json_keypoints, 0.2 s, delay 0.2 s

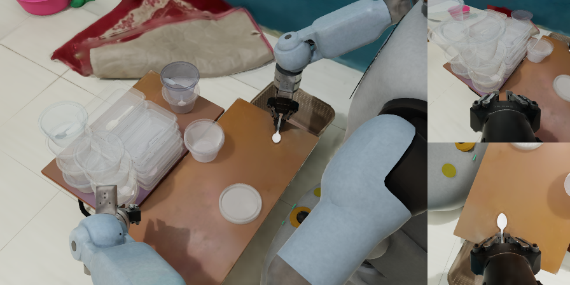R 331 -220 11, -3 10 -99, 93 36 0, 8. L 484 289 137, 36 -53 -77, -82 -57 0, 19. Camera 16 616 1143, 32 -49 -81, -83 -56 0
{"right": {"points": [335.3, -231.7, 129.9, 317.9, -225.2, 10.5, 344.4, -214.9, 10.6]}, "left": {"points": [440.8, 351.9, 229.6, 468.3, 277.5, 137.5, 500.3, 299.5, 137.4]}}

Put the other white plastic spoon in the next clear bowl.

{"right": {"points": [334.9, -231.5, 133.8, 319.8, -224.3, 14.4, 341.9, -215.7, 14.4]}, "left": {"points": [440.7, 351.9, 229.5, 468.4, 277.7, 137.4, 500.0, 299.4, 137.3]}}
